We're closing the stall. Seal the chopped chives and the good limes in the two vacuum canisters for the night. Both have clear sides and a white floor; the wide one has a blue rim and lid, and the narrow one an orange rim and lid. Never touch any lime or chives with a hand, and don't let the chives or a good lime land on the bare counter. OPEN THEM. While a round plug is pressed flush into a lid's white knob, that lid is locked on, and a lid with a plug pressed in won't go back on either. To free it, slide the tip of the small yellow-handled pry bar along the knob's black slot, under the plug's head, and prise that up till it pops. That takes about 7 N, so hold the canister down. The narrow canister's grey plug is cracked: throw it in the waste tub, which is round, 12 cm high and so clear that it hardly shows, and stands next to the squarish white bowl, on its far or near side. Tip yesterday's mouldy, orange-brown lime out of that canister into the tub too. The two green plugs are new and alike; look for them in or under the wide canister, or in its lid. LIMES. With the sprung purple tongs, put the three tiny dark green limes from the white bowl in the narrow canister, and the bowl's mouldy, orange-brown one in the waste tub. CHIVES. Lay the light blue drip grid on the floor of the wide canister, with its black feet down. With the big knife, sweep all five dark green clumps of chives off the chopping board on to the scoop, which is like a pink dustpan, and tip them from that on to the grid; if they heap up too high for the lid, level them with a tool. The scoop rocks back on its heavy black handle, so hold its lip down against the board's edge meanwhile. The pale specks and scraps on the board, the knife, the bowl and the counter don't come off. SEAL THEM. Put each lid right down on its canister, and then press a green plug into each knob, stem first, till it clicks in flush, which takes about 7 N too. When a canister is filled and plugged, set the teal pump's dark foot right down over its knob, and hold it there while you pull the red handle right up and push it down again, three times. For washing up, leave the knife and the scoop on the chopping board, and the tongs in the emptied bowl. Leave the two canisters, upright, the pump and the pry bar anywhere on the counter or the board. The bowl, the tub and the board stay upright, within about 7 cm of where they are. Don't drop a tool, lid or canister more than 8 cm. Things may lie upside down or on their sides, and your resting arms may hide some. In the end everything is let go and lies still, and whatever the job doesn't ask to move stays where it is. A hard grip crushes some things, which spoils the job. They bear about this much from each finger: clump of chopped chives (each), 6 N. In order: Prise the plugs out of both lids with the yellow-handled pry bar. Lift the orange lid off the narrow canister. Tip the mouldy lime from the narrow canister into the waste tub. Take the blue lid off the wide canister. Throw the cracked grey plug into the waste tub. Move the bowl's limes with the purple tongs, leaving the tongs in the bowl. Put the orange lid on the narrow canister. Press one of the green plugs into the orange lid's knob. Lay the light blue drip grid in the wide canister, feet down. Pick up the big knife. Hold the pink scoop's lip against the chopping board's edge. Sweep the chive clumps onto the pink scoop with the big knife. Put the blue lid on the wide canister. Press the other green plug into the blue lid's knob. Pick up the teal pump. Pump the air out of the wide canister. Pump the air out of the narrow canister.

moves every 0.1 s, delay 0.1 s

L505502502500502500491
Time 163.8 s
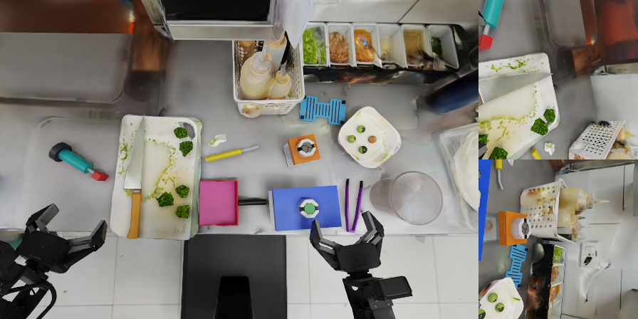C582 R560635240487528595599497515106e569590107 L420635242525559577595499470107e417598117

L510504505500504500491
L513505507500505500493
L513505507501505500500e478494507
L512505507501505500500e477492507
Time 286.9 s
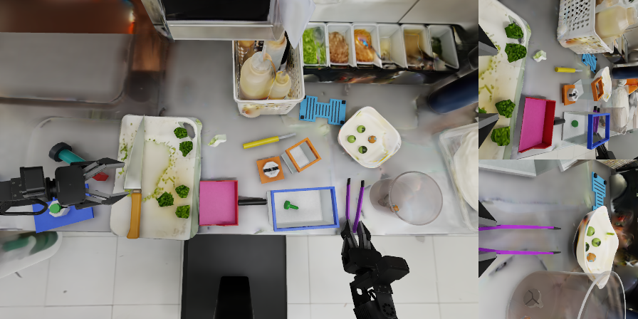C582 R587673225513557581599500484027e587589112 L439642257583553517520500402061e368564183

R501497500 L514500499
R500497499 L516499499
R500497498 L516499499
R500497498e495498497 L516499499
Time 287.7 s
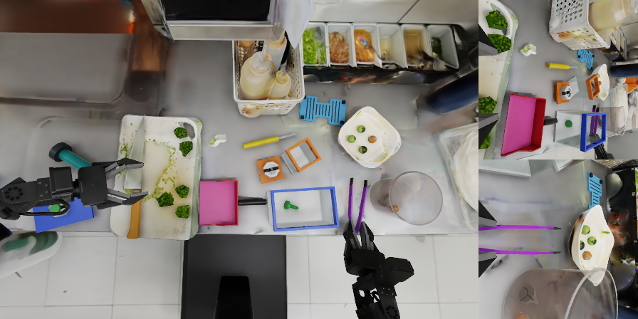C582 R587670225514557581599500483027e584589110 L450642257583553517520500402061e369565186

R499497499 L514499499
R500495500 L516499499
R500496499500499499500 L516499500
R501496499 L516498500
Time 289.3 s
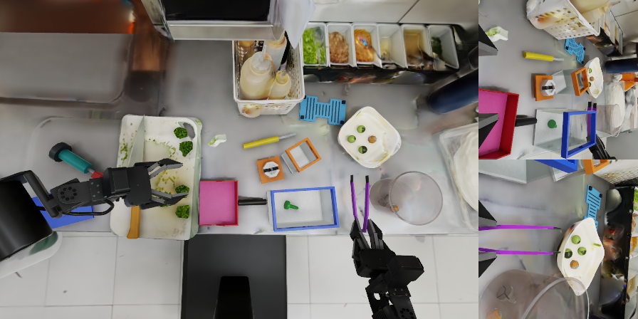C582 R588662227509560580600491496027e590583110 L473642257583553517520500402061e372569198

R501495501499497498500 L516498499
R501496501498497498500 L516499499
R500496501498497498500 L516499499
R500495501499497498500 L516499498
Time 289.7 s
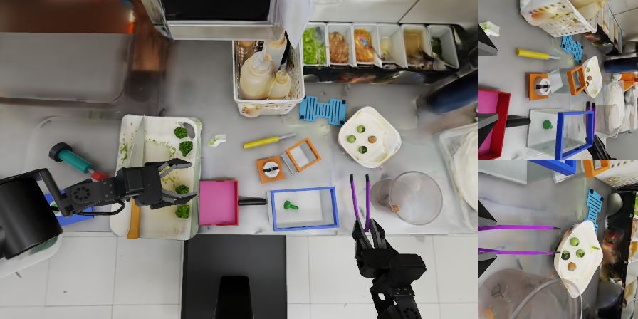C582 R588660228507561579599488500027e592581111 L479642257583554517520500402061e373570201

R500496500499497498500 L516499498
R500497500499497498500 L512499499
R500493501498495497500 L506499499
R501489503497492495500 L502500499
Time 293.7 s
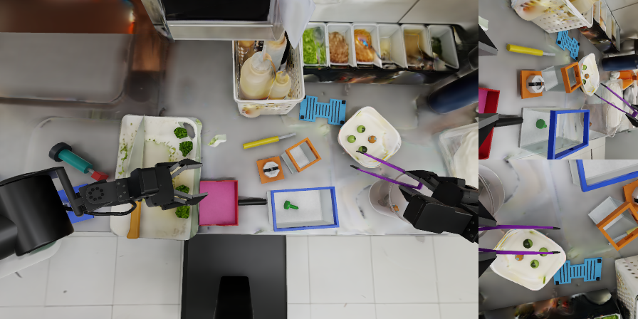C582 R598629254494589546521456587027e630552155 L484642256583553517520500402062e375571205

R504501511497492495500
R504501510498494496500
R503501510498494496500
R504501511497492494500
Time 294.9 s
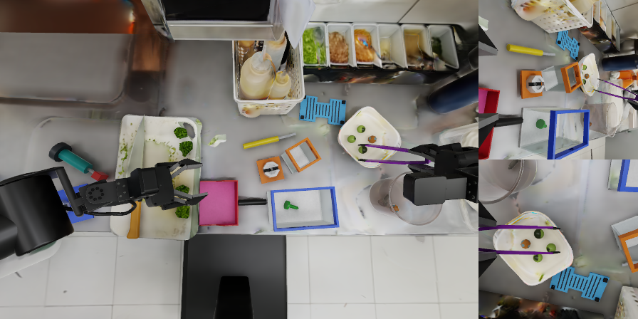C582 R603629266500594535487465593027e633555170 L484642256583553517520500402062e375571205

R504501511497492495500
R504502510498494496500
R504501511498494496500
R505501511497492494500
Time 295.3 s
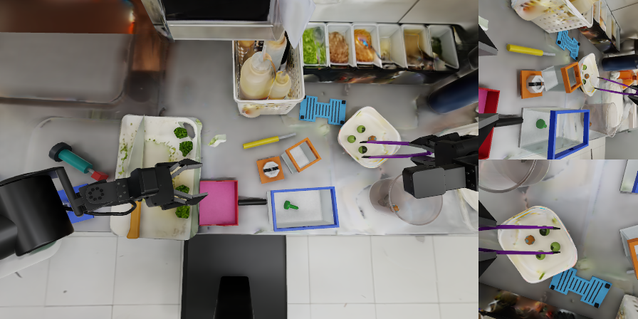C582 R604629270503595532476469592027e633557175 L484642256583553517520500402062e375571205

R505501514497492494500
R503501511498494496500
R503500512498494496500
R505500513497492495500
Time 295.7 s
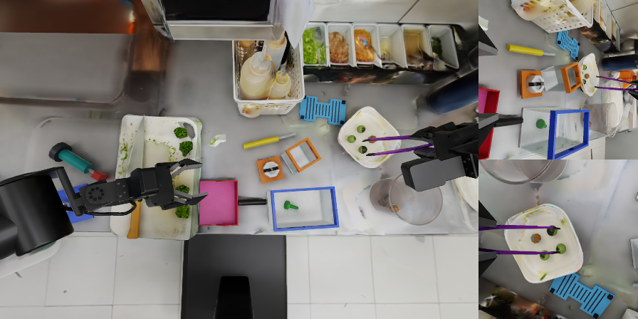C582 R606630275507596529464476590027e633559181 L484642256583553517520500402062e375571205

R505499515497491494500
R505499514498493495500
R504499514498493495500
R505500514497492494500
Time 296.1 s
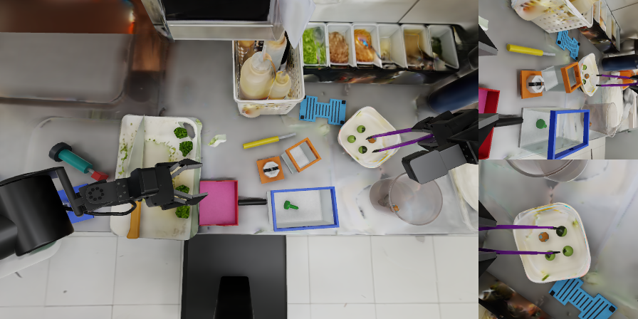C582 R608630280511596526452483586027e632561187 L484642256583553517520500402062e375571205

R504500515498492494500
R505499515498492494500
R505499514497492495500
R503499511498494497500
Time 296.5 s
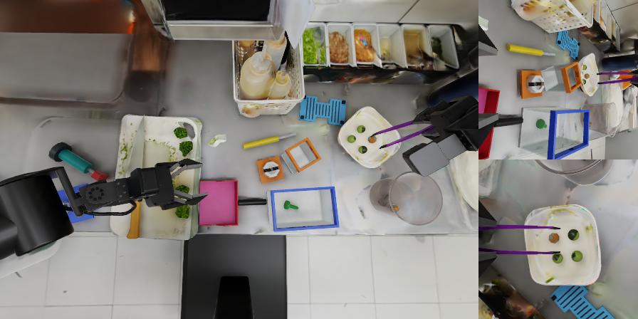C582 R610630285517596523441491580027e630563194 L484642256583553517520500402062e375571205

R503499510499495496500e496508511
R504500510498494495500e495509512
R501504505498496498500
R501503504499498499500
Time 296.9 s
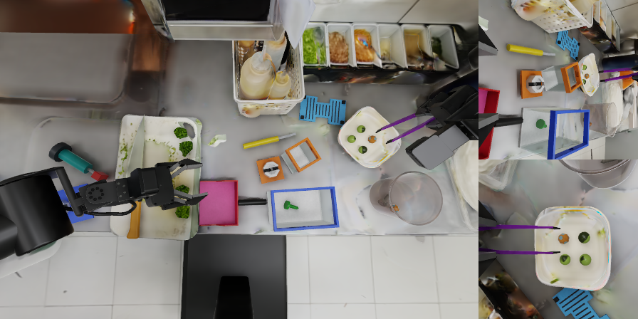C582 R612629289520595523434496575027e629565198 L484642256583553517520500402062e375571205

R502501504499497498500
R501503504499497498500
R501506504
R501508502499499499500
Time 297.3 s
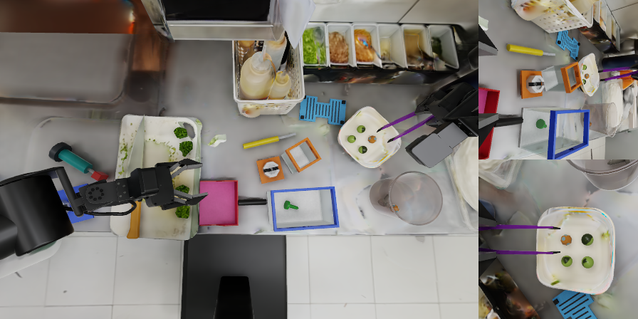C582 R612630291522595522432498573027e628566200 L484642256583553517520500402062e375571205

R501508501
R500506500
R500506499
R500507499
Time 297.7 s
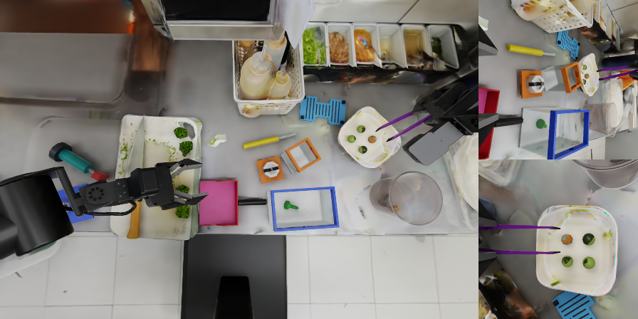C582 R613632292522595522431499572027e627567202 L484642256583553517520500402062e375571205

R500508499
R500507499
R500507499
R500507499
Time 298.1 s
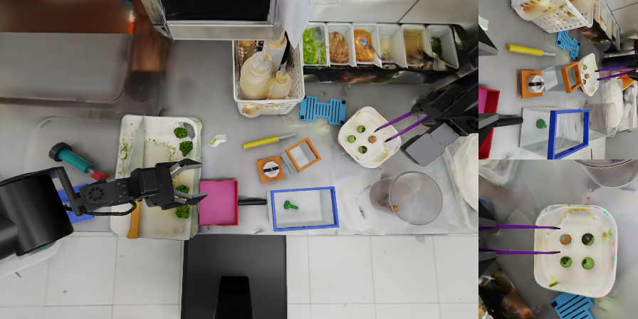C582 R613634292522595522431499572027e627567202 L484642256583553517520500402062e375571205

R500508498
R500508499
R500507499
R500507499
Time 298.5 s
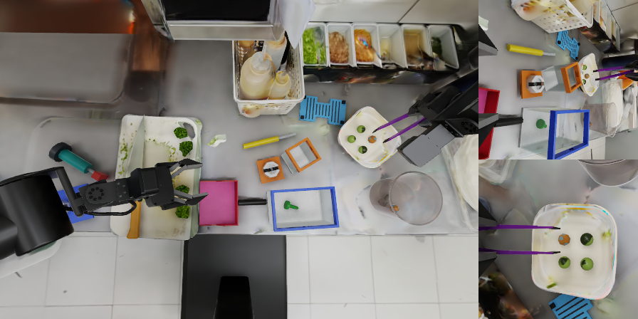C582 R613636292522595522431499572027e627568202 L484642256583553517520500402062e375571205

R501507499
R501506498
R500504499
R500503499
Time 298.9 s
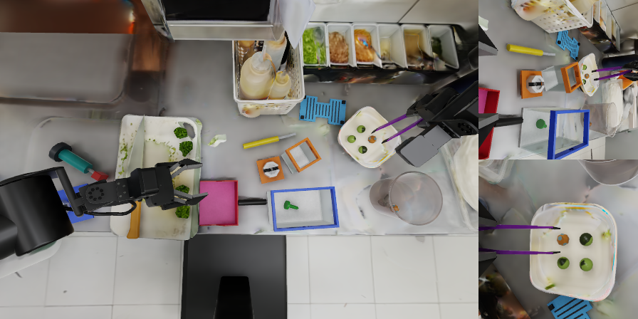C582 R613637292522595522431499572027e627568202 L484642256583553517520500402062e375571205

R500502499
R500502499
R500502499
R500502499
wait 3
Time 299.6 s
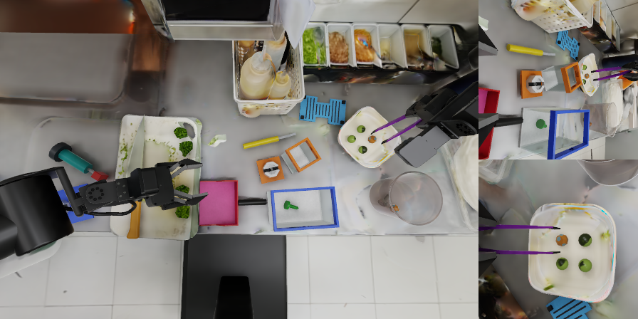C582 R613638291522595522431500572027e627568202 L484642256583553517520500402062e375571205

hold
R500507500499499500506
R499512501498498500500
R499510500
R499507500
R500507500
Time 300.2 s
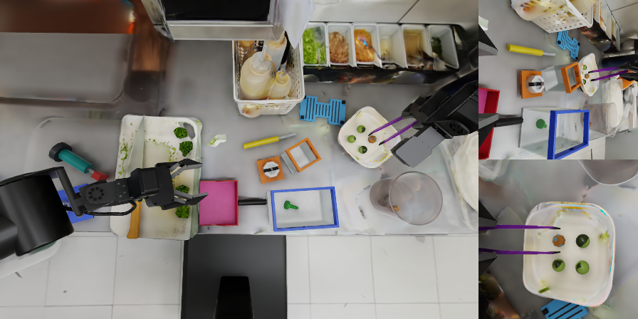C582 R612641292522595520430501571027e626569203 L484642256583553517520500402062e375571205

R500508500
R500505500
R499505500
R499507500
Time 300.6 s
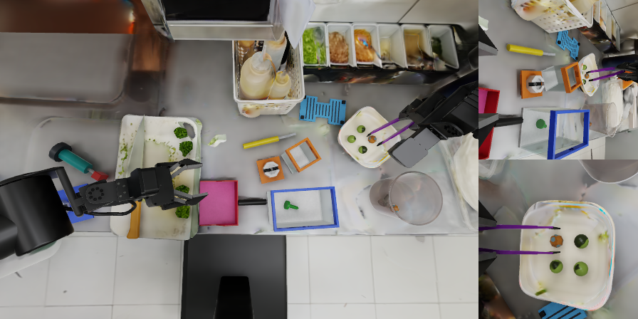C582 R612644292522595520430501571027e626570204 L484642256583553517520500402062e375571205

R500508500
R500505500
R500502500500500500490
hold
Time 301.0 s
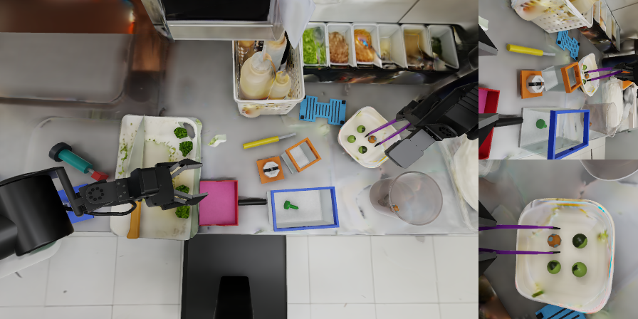C582 R612646292522595520430501571026e626571204 L484642256583553517520500402062e375571205

R500500500500500500487
R500500500500500500489
R500500500500500500490
R500500500500500500490
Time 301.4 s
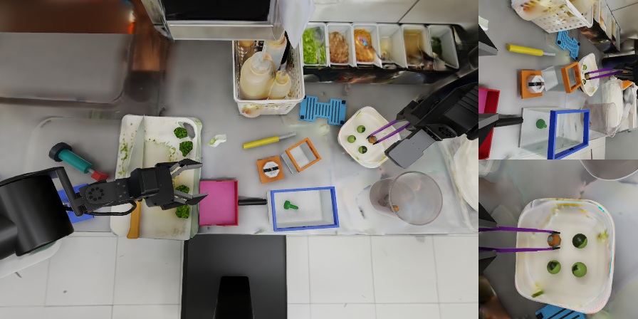C582 R612646292522595520430501571024e626571204 L484642256583553517520500402062e375571205

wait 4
R500491500
R500482500
R500474502
R499473502
R501465495500496500490
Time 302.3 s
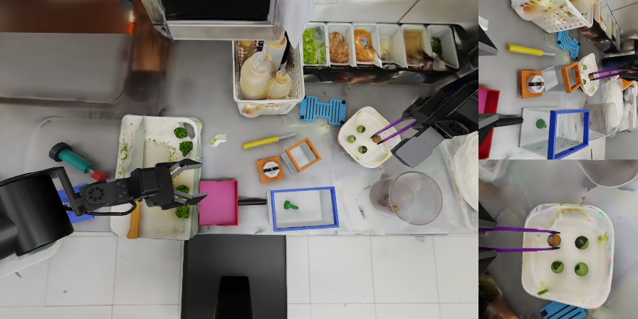C582 R612640291522596519430502571024e626569203 L484642256583553517520500402062e375571205

R502456487499492501490
R506449481499489502490
R507448477499486502490
R508451474499486502490
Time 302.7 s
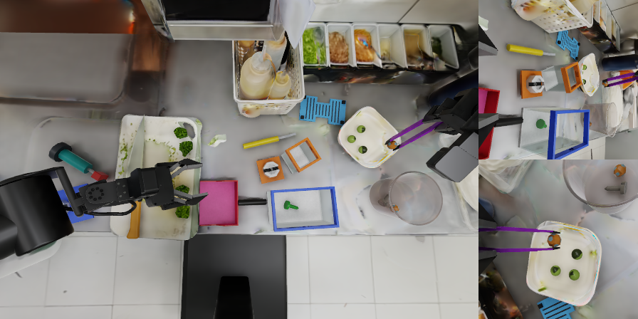C582 R613623284518597519421503561024e629563198 L484642256583553517520500402062e375571205

R508454472498486502490
R508471472499488501490
R508486475500491501490
R507501470498491501490
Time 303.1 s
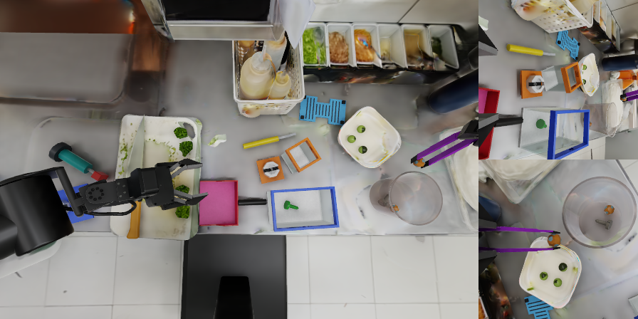C582 R616609272512598518410502545024e631558189 L484642256583553517520500402062e375571205

R507508469498491501490
R508513466497491501490
R505508479498495501490
R505513482499496500490
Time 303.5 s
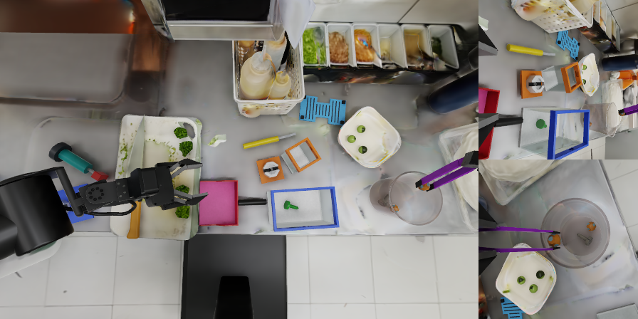C582 R618612260507598517406501533024e633556180 L484642256583553517520500402062e375571205

R504521477499493500490
R504517479498495500490
R501520489
R499528494
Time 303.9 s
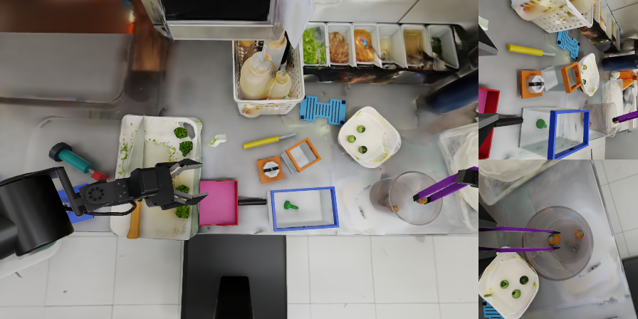C582 R619619253506598516404501527023e633555175 L484642256583553517520500402062e375571205

R499530493
R499525494
R499520495
R499511496e500495500
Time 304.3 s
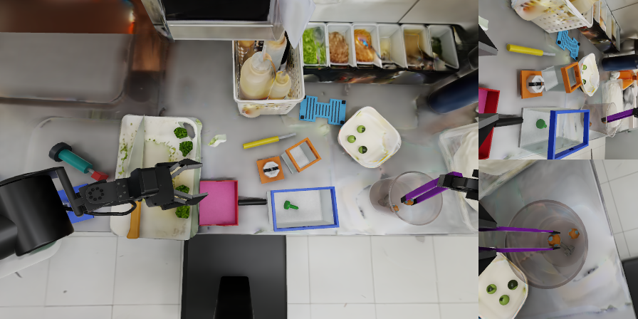C582 R619630252506598516404501527023e633555174 L484642256583553517520500402062e375571205

R500509497e500495500
R500510497
R499510496
R499508497
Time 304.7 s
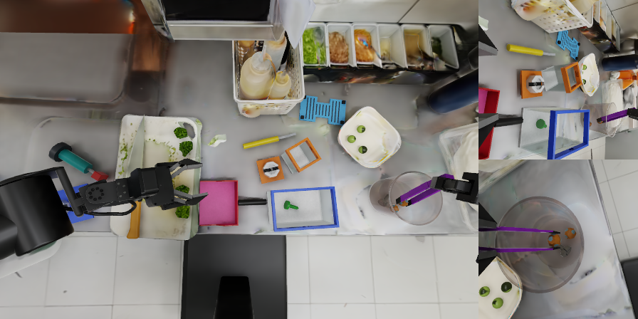C582 R619634251506599516404501527023e633555174 L484642256583553517520500402062e375571205

R500508498
R500507498
R499507498
R499506499
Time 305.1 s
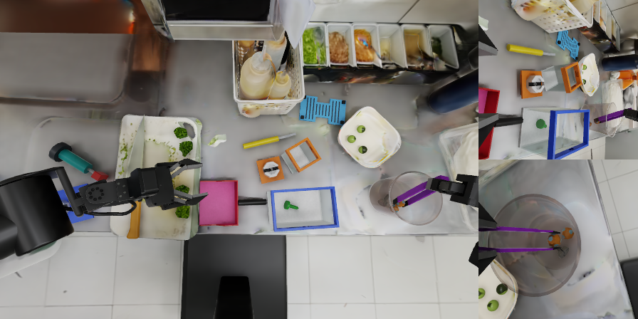C582 R619637250506599516404501527023e633555174 L484642256583553517520500402062e375571205

R500503499500499500509
hold
hold
hold
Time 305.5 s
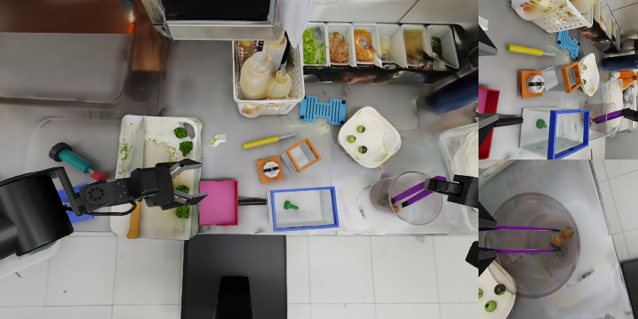C582 R619638250506598516403501526025e633555174 L484642256583553517520500402062e375571205

hold
hold
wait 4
R500480503500500500509
R501461506
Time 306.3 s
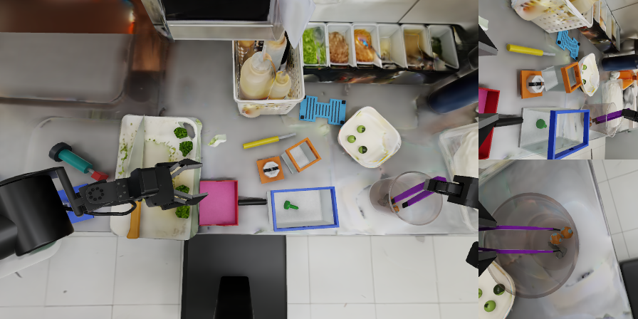C582 R618637250506599515403501526026e633555174 L484642256583553517520500402062e375571205

R503450512
R502451511
R495459519502497501500
R488466526503493501500
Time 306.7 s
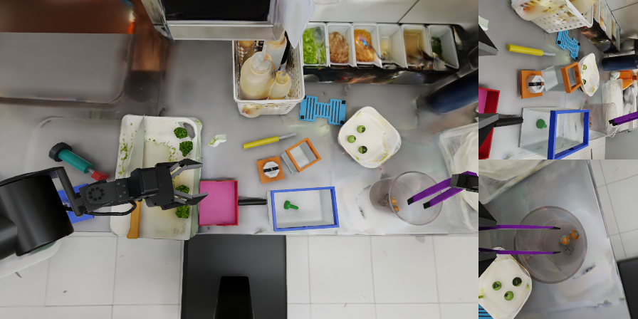C582 R619619252506599515403502525026e633554176 L484642256583553517520500402062e375571205

R482476530504491501500
R480482531504490500500
R480486529504490500500
R481491528504491501500
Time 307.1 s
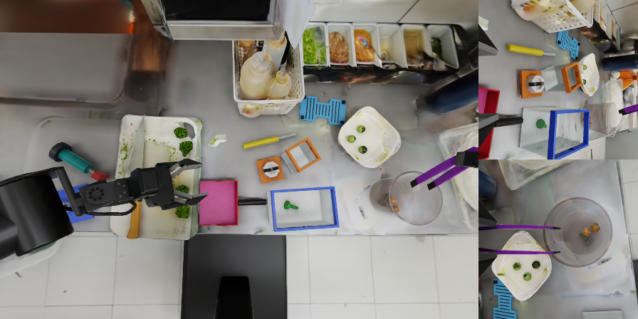C582 R612610263503598519401501512026e632558187 L484642256583553517520500402062e375571205

R483496527503491501500
R483509526503490500500
R484519524503490500500
R486520517502491501500e492517518
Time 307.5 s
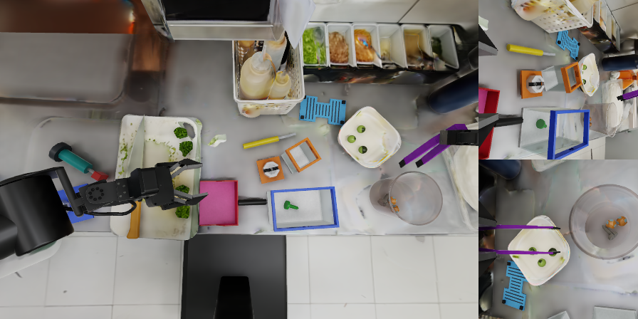C582 R606612274500597524400501498026e629562198 L484642256583553517520500402062e375571205

R487522516502491501500e492519515
R487528517502491501500
R486529516502491501500
R488526513502492501500
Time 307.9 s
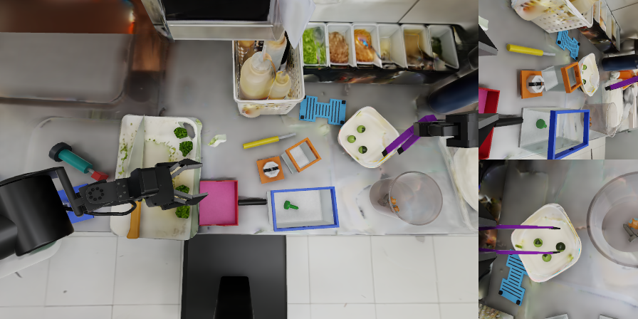C582 R601622281497596528401501484026e626569204 L484642256583553517520500402062e375571205

R490523509501494501500
R491519506501496501500e499502501
R493515505501497501500e502495499
R499508503
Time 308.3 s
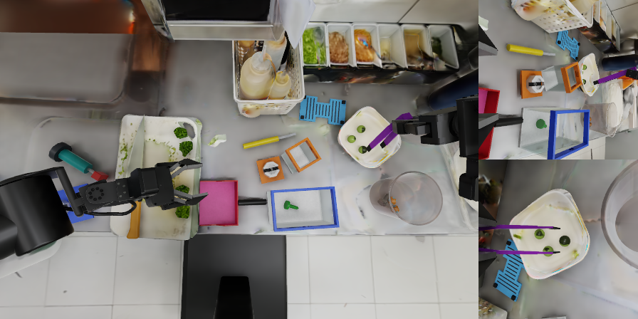C582 R598631285493595529403500476026e624574207 L484642256583553517520500402062e375571205

R499507502
R499508502
R499509500e502493498
R498508500e503491498
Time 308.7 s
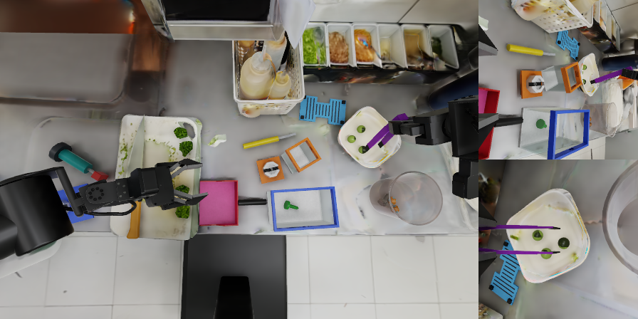C582 R597634286493595529403501475026e624574206 L484642256583553517520500402062e375571205

R502506500
R500506501
R500505501
R500504500
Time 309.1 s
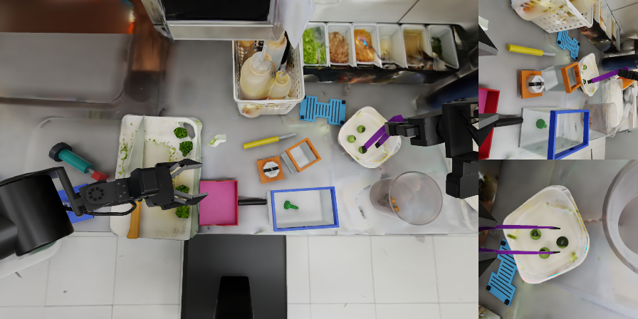C582 R598637286493595530403501475026e625572206 L484642256583553517520500402062e375571205

hold
hold
hold
R498507500500500500505
R496512500
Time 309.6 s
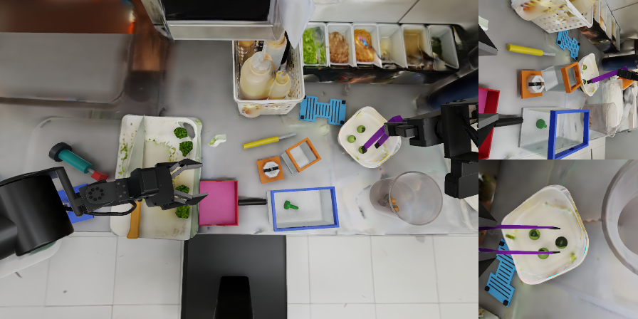C582 R598638286494595530403501475026e625572205 L484642256583553517520500402062e375571205

R496510498
R498508499
R500508500
R499509499e501496500
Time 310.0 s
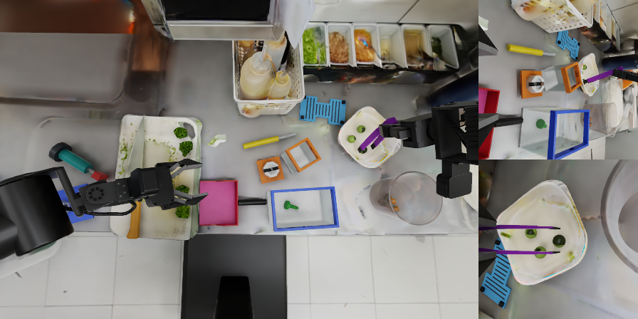C582 R597641286494595530403501475026e624573205 L484642256583553517520500402062e375571205

R499505499e501494500
R501503500
R500504502
R500506501
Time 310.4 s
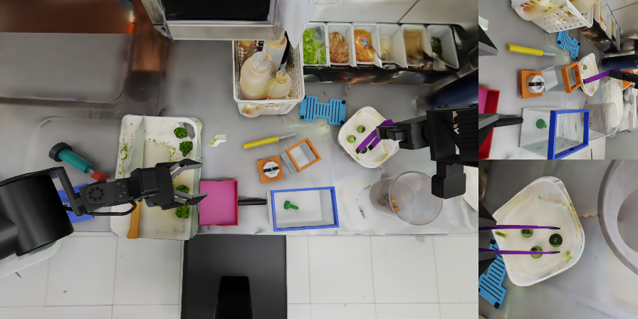C582 R597644286494595530403501475026e625573205 L484642256583553517520500402062e375571205

R499505500
R499503500500500500490
hold
R500501500500500500487
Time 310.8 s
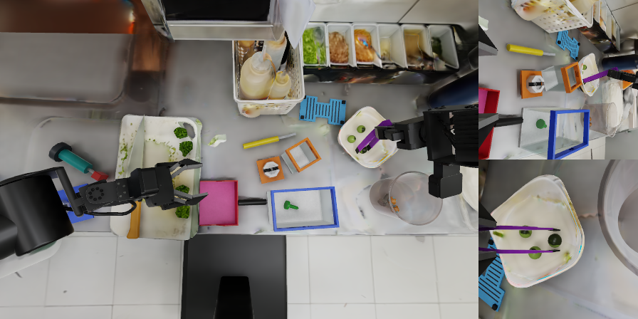C582 R597646286494595530403501475024e625573205 L484642256583553517520500402062e375571205

R500500500500500500489
R500500500500500500490
R500500500500500500490
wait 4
R500491500
R500482500
